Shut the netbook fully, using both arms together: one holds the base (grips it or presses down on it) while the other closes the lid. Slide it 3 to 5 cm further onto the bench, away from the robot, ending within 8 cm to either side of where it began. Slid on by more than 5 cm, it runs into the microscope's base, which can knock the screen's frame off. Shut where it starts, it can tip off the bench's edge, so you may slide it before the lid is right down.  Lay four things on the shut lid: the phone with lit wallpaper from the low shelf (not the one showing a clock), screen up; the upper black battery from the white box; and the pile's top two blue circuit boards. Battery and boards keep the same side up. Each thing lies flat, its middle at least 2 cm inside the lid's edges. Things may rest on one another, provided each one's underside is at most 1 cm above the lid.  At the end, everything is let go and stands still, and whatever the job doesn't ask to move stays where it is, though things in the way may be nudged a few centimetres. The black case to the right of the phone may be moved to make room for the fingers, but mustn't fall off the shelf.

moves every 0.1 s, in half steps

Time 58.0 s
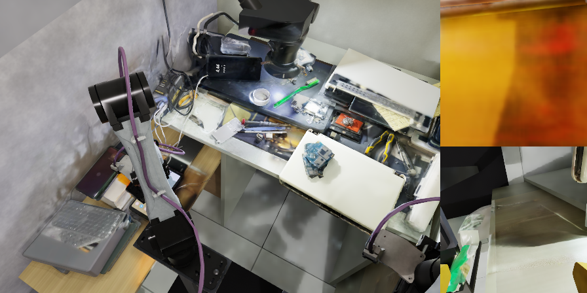C556 R581647275506599512563487576093 L438714354456587522550504587000

L503504514
L503504514
L504504516
L503504514
L514508507502500493500
L522512502499500487500
L532518498496502484500
L540522493494502481500
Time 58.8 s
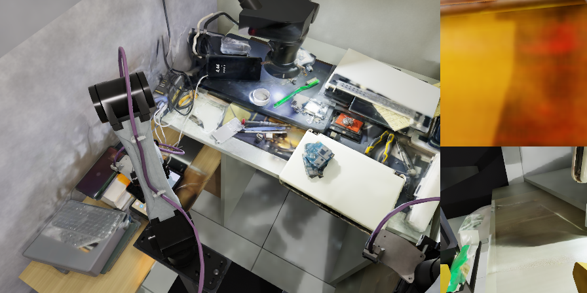C556 R581647275506599512563487576093 L438714354456587522549503587000

L548522485492502480500
L554522479492502480500
L557520471491502482500
L559520464491502482500
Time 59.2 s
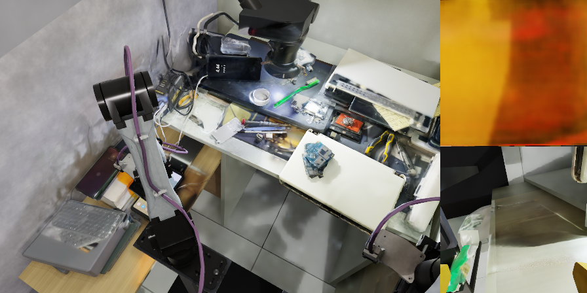C556 R581647275506599512563487576093 L440714356457587524550501587000

L553520460489502483500
L550520457490500485500
L551518456490500485500
L549520455488500485500
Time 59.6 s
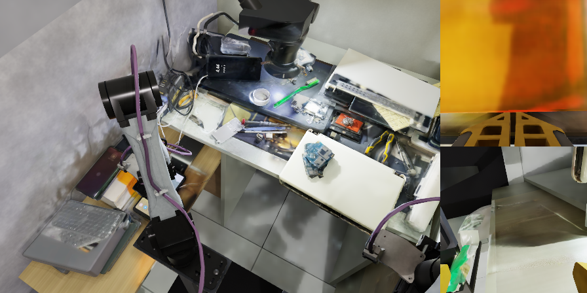C556 R581647275506599512563487576093 L443714356456586525550500587000

L538518459489500487500
L527514466489500489500
L522514468490500491500
L518512469493502492500
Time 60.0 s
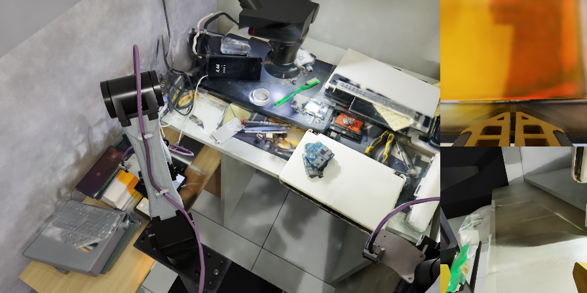C556 R581647275506599512563487576093 L443714356456586525550500587000

L521512470493502492500
L521512470492502490500
L521512470492502490500
L519512471490500491500
L521512472490502491500
L521512472490502491500
L521512470490502491500
L521512470490500491500
L519512471490500491500
L519512471490502491500
L521512470490502491500
L521512470490502491500
L519512471490502491500
L519512471490500491500
L519512471490502491500
L521512472490502491500
L521512470490502491500
L521512472490502491500
L519512471490500491500
L519512471490500491500
L521512470490500491500
L520512468490502491500
L520512468490502491500
L519512471490502491500
L521512470490502491500
L513488480490502491500
L506462489490504491500
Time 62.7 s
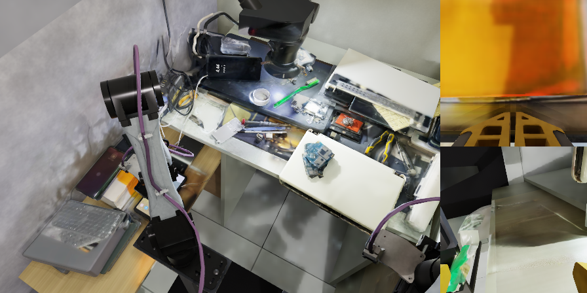C556 R581647275506599512563487576093 L444713355456587525550500587000

L508442499493512492510
L511432506495522493510
L524440506493536494528
L537450500489546494521
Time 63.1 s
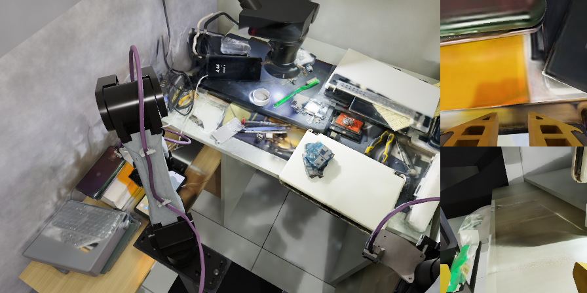C556 R581647275506599512563487576093 L443702359458585531558499582024

L542456503487554494535
L544454508490558496525
L542462513491556495521
L539468517493552494509
